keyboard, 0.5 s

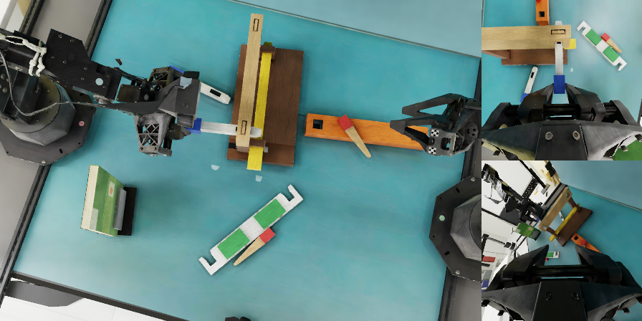R 278 767 261, -83 45 33, 55 59 59, 62. L -99 841 271, 50 87 -3, -12 4 -99, 24. Camera 979, 0 97 23, 100 0 0

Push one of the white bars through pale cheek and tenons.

L> d13 r1 s1 x24
